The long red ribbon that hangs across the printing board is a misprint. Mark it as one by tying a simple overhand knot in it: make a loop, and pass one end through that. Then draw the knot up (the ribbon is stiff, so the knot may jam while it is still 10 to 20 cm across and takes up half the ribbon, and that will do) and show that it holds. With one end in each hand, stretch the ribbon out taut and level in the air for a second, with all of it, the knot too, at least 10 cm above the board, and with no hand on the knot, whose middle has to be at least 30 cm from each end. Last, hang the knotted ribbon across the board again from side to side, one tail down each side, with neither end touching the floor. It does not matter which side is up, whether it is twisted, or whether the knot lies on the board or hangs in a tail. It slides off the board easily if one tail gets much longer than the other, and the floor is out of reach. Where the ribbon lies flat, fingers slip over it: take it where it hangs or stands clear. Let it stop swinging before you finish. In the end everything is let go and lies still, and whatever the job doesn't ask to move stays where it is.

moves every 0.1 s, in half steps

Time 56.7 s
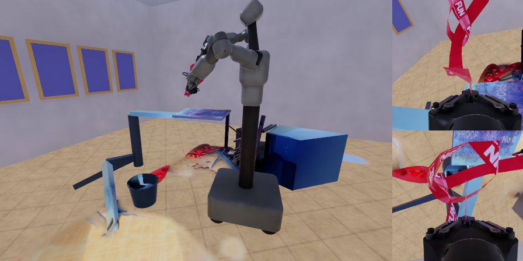C517 R493490713443580481490471405002e625415733 L487541649487542590595531499002e532468511

R534502543550454485498e450358286
R539504533554444478499e437410332
R538510521553440472499e435450389
R535516510543444466499e426476428
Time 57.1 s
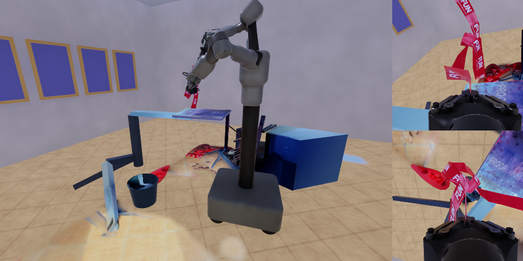C517 R500490717461591489526500403002e615399707 L487541649487542590595531499003e532468510

R529520499530452464499
R531522492522458457499
R535524485519462452498e399506443
R516516492512480472498e432502453
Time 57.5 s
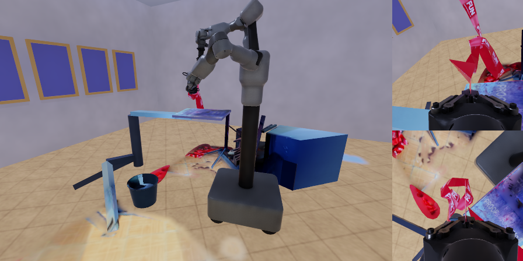C517 R508494715491599496554501416002e600399699 L487541649487542590595531499003e532468510

R498510500506496492498
R498502507
R499502504
hold
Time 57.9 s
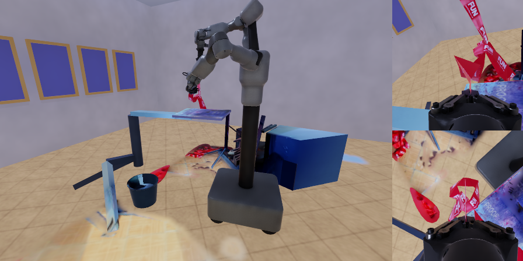C517 R508494715493600497554501416002e598399697 L487541649487542590595531499003e532468510

hold
hold
hold
hold
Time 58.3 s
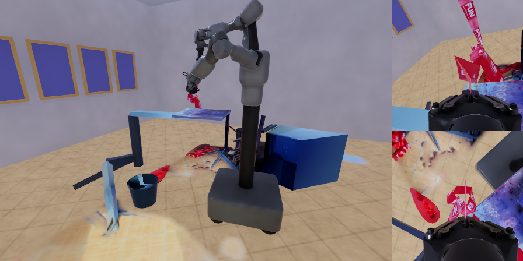C517 R508494716493600497554502416002e598399697 L487541649487542590595531499003e532468510

hold
hold
hold
hold
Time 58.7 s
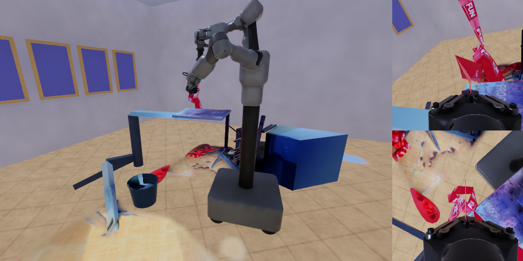C517 R508494716493600497554502416002e598399697 L487541649487542590595531499003e532468510

hold
hold
hold
hold
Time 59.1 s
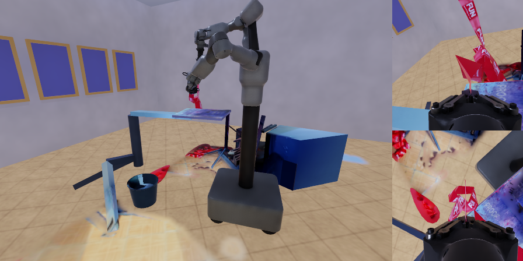C517 R508494716493600497554502416002e598399697 L487541649487542590595531499003e532468510

hold
hold
hold
hold
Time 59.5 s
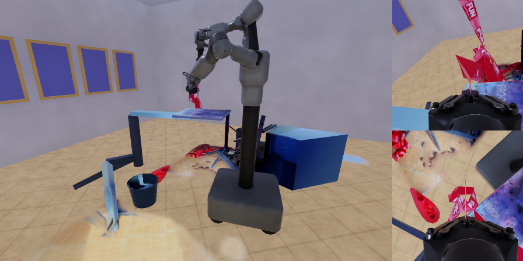C517 R508494716493600497554502416002e598399697 L487541649487542590595531499003e533468510

hold
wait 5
R493494504498508509498 L480492455497500505498
R484486510495516520498 L463484410496498509498
R485480512491520523498 L448476391497494511498
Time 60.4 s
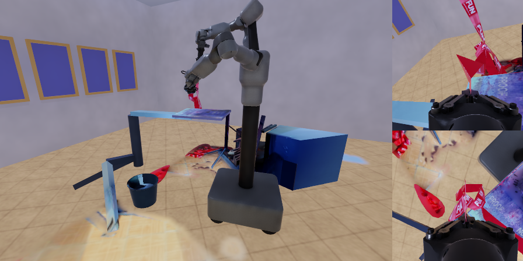C517 R505493717484599496548504412002e602398698 L483539637485543589594535499003e540470504

R486480512491518523498 L452476392497496511498
R488486511491514523498e545494507 L453474394499494511498
R488488511491512523498e542494504 L452474391499492511498
R489490515493514520498 L454472392499494511498
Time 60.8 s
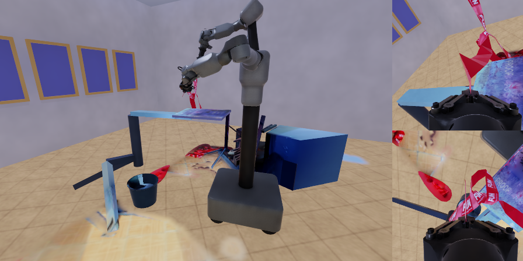C517 R502491719469595494539506408002e609397701 L476535618480544588591541500003e553474495

R486490510490514519498 L452468392500494508498
R486492510488514519498 L452466392500492508498
R486492510488514519498 L452466391501490510498
R488494509486514518498 L454464390501490510498
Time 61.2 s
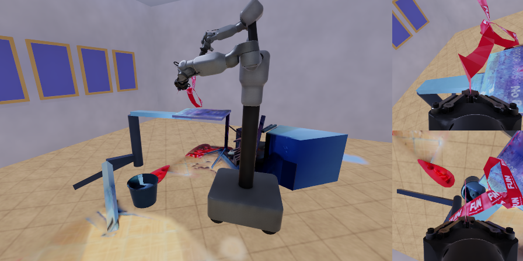C517 R498490721454588491527504404002e616398705 L467528594473543586588547504003e565482491

R485496508486514518498 L456464390500490508498
R488498509488512517498 L457460389502490510498
R490498509488510517498 L457460389503490512498
R488500509488510517498e534518545 L457462387503490514498
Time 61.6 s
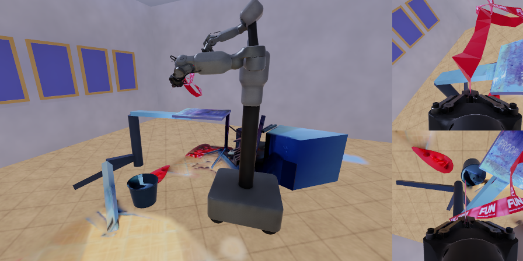C517 R494490723442581488518499402002e621399709 L459521572466539585584553510002e571486489

R488502509488510517498e534524553 L459462389506490515498
R488502501486508518498 L461460386508488516498
R488502503486508518498 L463460386510488516498
R495502503490506509498e520522538 L476476430506492509498
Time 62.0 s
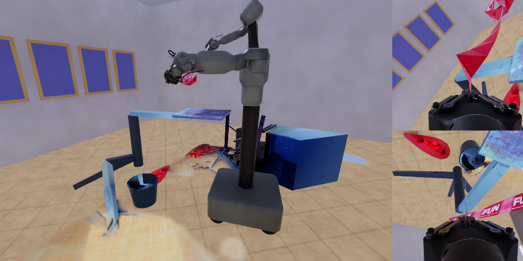C517 R492491724433573486512493401002e626403717 L452514552456530585577561518002e574488489

Re513516526 L489494472
R499494494
R498492499
R498494499
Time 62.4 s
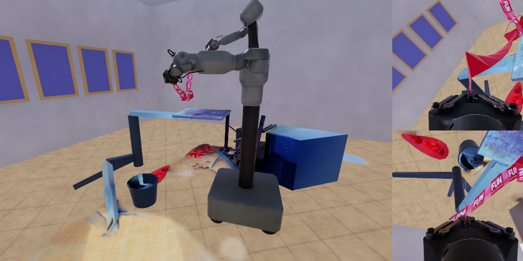C517 R492492724432572486512491401002e627405719 L452513550455530584577561519002e574488489

R500496498
hold
hold
hold
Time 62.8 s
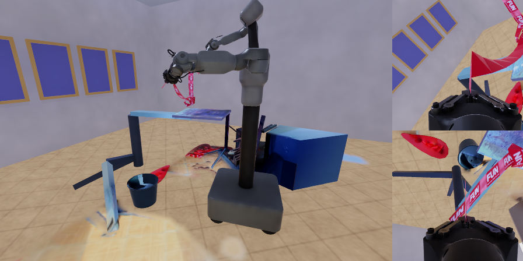C517 R492491724432572486512491401002e627405720 L451513550455530584577561519002e574488489

hold
hold
hold
hold
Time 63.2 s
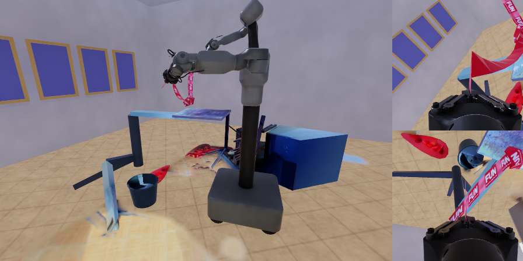C517 R492491724432572486512491401002e627405720 L451513550455530584577561519002e574488489

hold
hold
hold
hold
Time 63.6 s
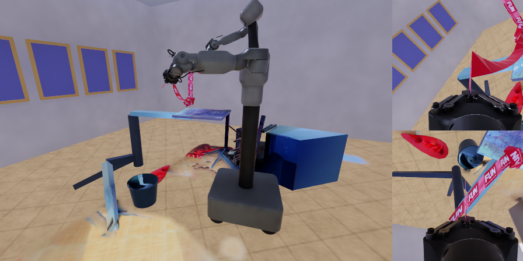C517 R492491724432572485512491401002e627405720 L451513550455530584577561519002e574488489

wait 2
R499500496500498500498e498500500
R495504489500496500498e495502503
R490510476500492500498e487504507
R486518462500488498498e478504510
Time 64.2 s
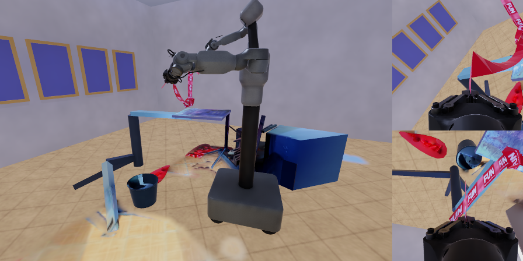C517 R491492721433572483516492402002e626405721 L451513550455530584577561519002e574488489

R483524449500486498498e470506512
R480528437500482498498e465508515
R481536424499478496498e457512519
R482540412497476495498e452516522
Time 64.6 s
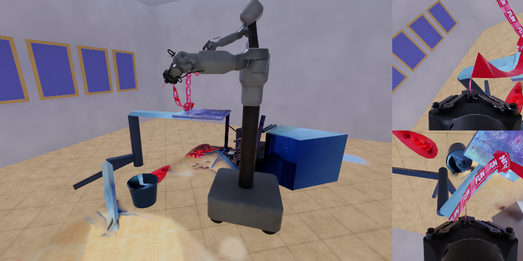C517 R487498707437574474529491405002e619407724 L451513550455530584577561519002e574488489

R481540400495474497498e446520524
R484540388493470498498e443524527
R490542379491468498498e439530528
R495540373489466499498e435536529
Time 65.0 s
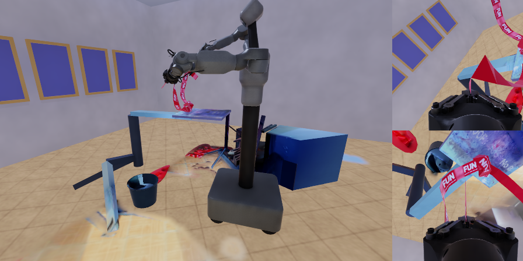C517 R485505685445573459549487414002e608412729 L451513550455530584577561519002e574488489

R503538365487464499498e434542531
R508532362485464500498e432548532
R514524358484464500498e432556532
R520516359482464502498e432562534
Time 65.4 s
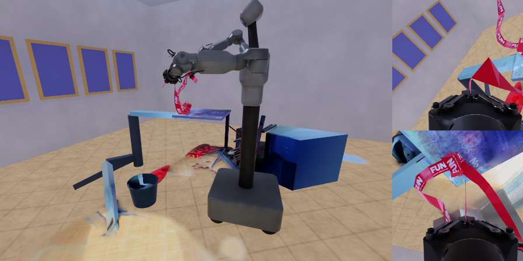C517 R486510661456569442567482428002e597420734 L451513550455530584577561519002e574488489

R527506361478464503498e434570533
R532494366474464504498e438576532
R532482374473466507498e440584532
R535470384471468509498e446590532
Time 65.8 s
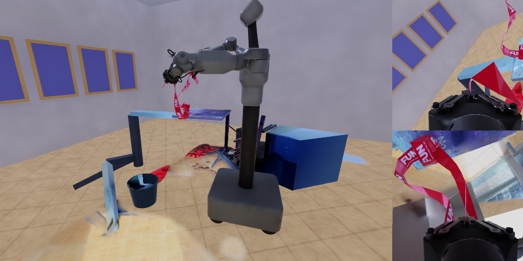C517 R492509634471557423584476451002e585434740 L451513550455530584577561519003e574488489

R536458396468470512498e454596530
R532448414466474513498e460602529
R528440431466478513498e468608527
R522432449465482515498e475610525
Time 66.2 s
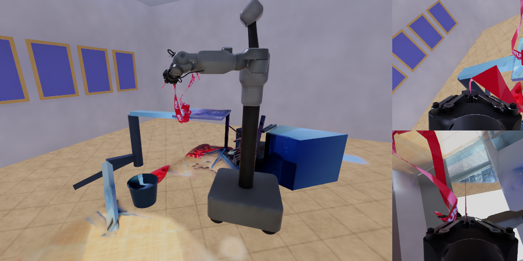C517 R499496614484533407595479476002e576456746 L451513550455530584577561519003e574488489

R515426469465486515498e485612522
R506426490465490517498e495614520
R499426511466494519498e504616517
R491432531468500519498e514614515
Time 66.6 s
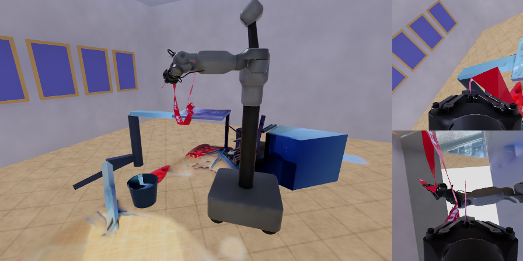C517 R501481612488510401599489487002e576478750 L451513550455530584577561519003e574488489

R484438550468504519498e526612512
R480448567470508520498e533608510
R474460583474514519498e543604508
R471470598478518518498e551600506
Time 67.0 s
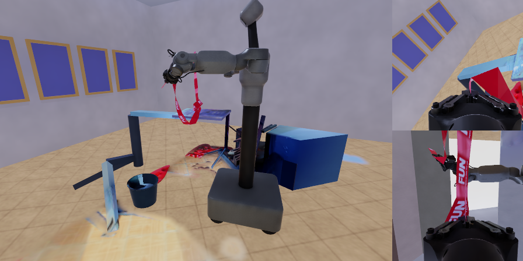C517 R497470625482489402598502482002e582498752 L451513550455530584577561519003e574488489

R470484611482520517498e558594502
R468498619484522517498e564586500
R470510627487526516498e570578499
R476524632493528514498e576570497
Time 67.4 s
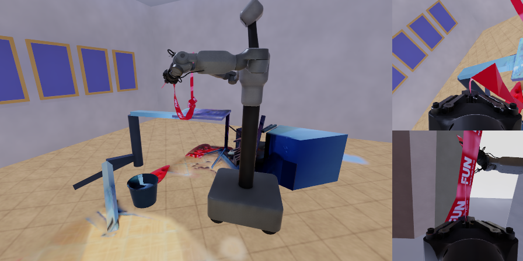C517 R493468645472478407594512468002e593513752 L451513550455530584577561519003e574488489

R480534635499528511498e580560496
R485542636502530510498e581552494
R491548636504532509498e585544493
R499556634508530506498e585536493
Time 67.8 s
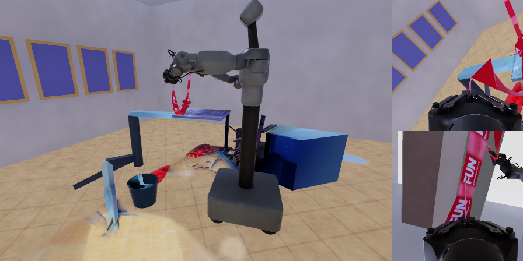C517 R490475672455477414584522450002e608524751 L451513550455530584577561519003e574488489

R507564632511530503498e585528493
R513564631515530502498e583520493
R519566625517528502498e580512492
R524564620518526499498e577506493
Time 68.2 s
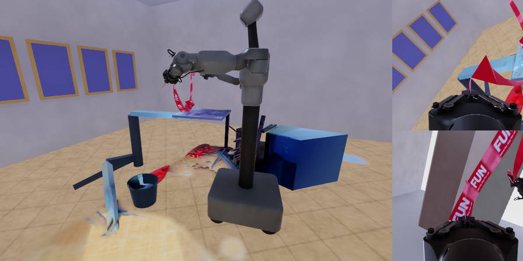C517 R492486697439484422571531437002e624528749 L451513550455530584577561519003e574488489

R528566612522524497498e573500494
R531562608522524497498e569494495
R534558603521522495498e566490494
R539556595523520492498e561486495
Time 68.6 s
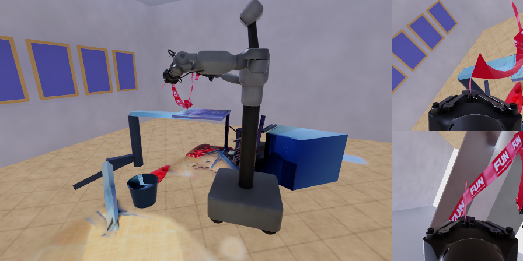C517 R498498719427497432561541432002e637527748 L451513550455530584577561519003e574488489

R540548591523518492498e555484496
R541544582523516492498e550482495
R540542577523514492498e547480496
R538536569521512493498e541480498
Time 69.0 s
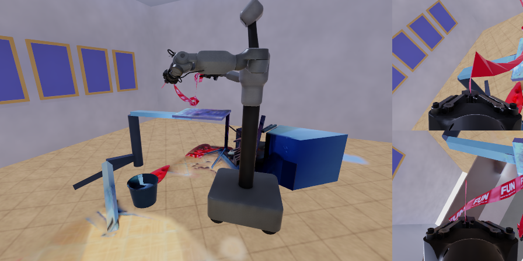C517 R507507738419513443555550433002e648523747 L451513550455530584577561519003e574488489

R537532563520512491498e536480497
R535528557518510491498e532480498
R531522548517508494498e529480499
R527520543515506494498e525482500
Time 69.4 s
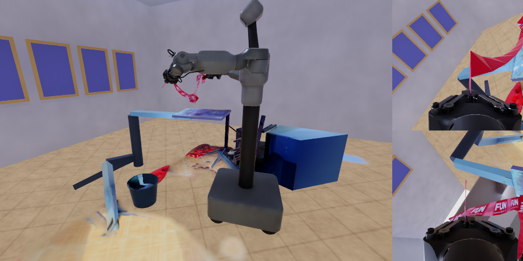C517 R513511749416524451553557437002e654520747 L451513550455530584577561519003e574488489

R526518537513506493498e518484499
R520516532511504493498e516488500
R516512523507502496498e512490499
R513508517505502497498e510492499
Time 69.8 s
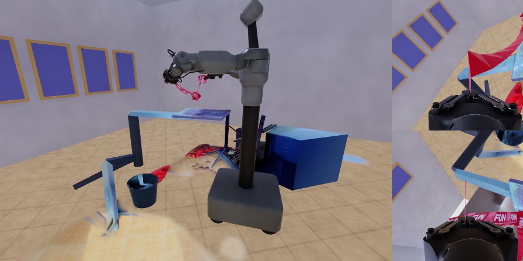C517 R517513755416529455553559440002e657517747 L451513550455530584577561519003e574488489

R509508510e508496498
R505506503e504498499
R502506501
R502504501
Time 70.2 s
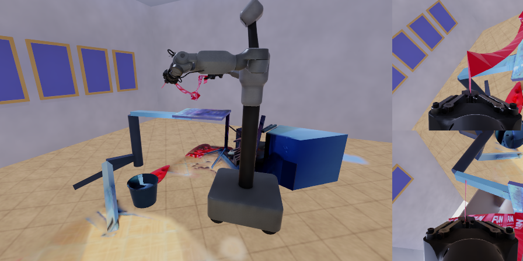C517 R518513756416530456553559440002e657517747 L451513550455530584577561519002e574488489

hold
hold
hold
hold
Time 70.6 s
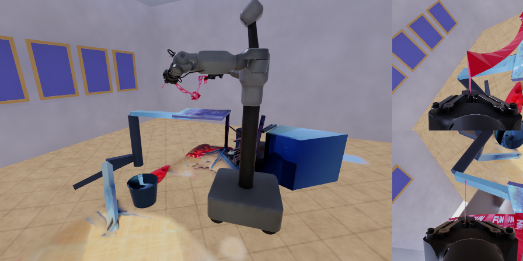C517 R518514756416531456554559440002e657517747 L451513550455530584577561519002e574488489

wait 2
R501500504 L499500496
R502500508 L496500493
R502500510500502500498 L496500491
R502498510 L498502490
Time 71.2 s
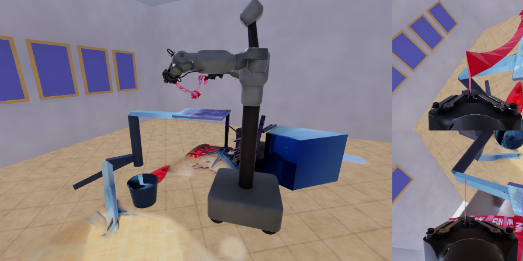C517 R518513757416531456553559440002e658516747 L451512548455530584577561519002e573488489

R502500510e511488501 L498504490
R502502510500502500498e511484501 L498504490
R503502512 L498504490
R502500510 L497504488
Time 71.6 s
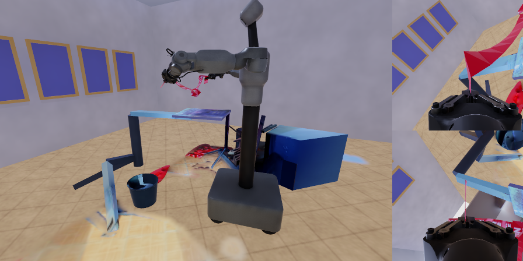C517 R519514759415531457553559439002e659515748 L450512547455530584577561519002e573487489

R502500510500502500498 L497504488500498500498
R501500506 L498504492
R502502508 L500504492
R502502510500502500498 L498504490
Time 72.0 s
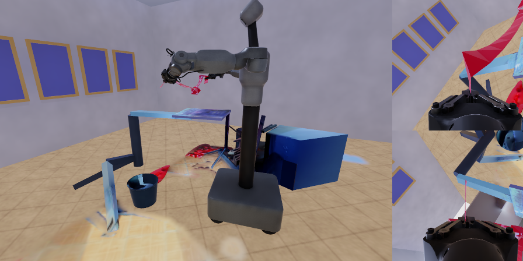C517 R519513760415531457552560439002e659514748 L450512545455529584576561520002e573487489

R503502512e508490500 L497504488
R502500510e509488502 L498504490500498498498
R503502512500504498498 L498504490
R503500512 L497504488
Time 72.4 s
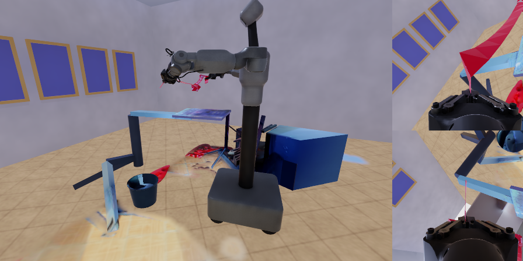C517 R520513762415531458552559438002e660513748 L449513543454530584577561520002e572487489

R502500510 L497502488
R502502510 L498504490
R503502512 L498504490
R502500510 L498504492
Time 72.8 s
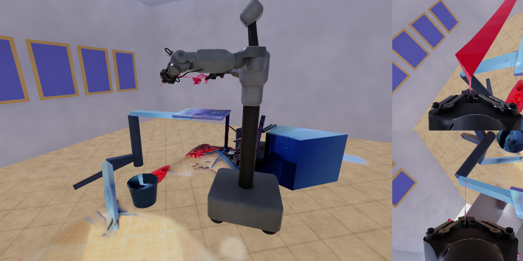C517 R521514763415531458552559438002e660513748 L449512542455530584577561520002e572486489

R501500510500504500498 L497504488500496500498
R501500514 L497506486
R502500518e506490500 L496504484
R503502522e506490500 L494502483
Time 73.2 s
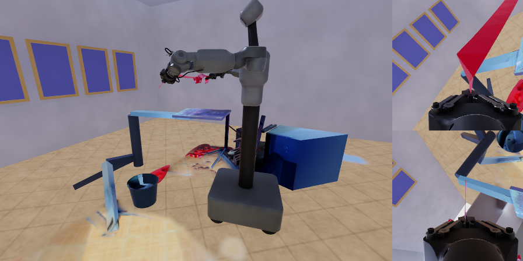C517 R521513763415531458552559438002e660512748 L449512541454529584576562520003e572486489

R500500500500500500498 L500500500500500500498
R500500500 L500500500
hold
hold
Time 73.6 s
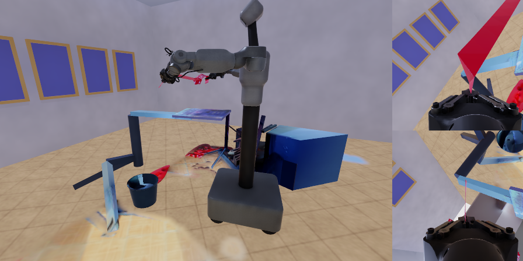C517 R521514763415531458552559439002e660512748 L448512541454529584576562520003e571486489

hold
hold
hold
hold
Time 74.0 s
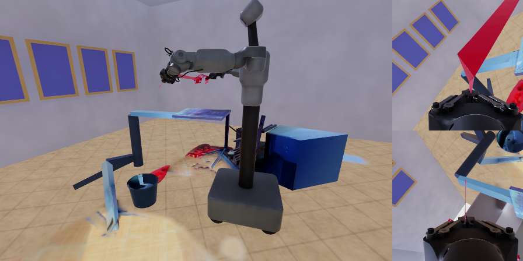C517 R521514763415531458552559438002e660512748 L448512541454529584576562520003e571486489

hold
hold
hold
hold
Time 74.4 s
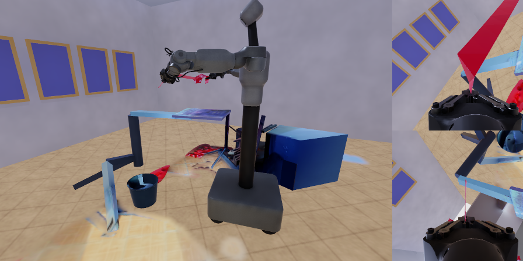C517 R521514764415531458552559438002e660512748 L448512541454530584576562520003e571486489

hold
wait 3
R501500506 L499500496
R502500510 L498500492
R503500512 L495500489
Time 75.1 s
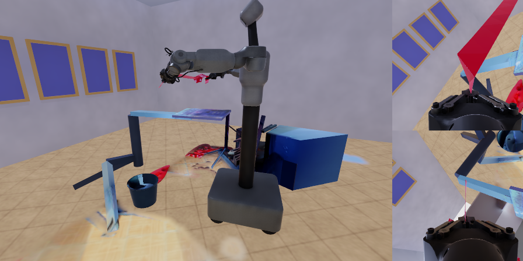C517 R522514764415530457552560439002e660512748 L449512541455530584576562519003e571486489

R504500516 L494500485
R502500518500504498499 L493502481
R501500520 L493502481
R502500518 L494502483
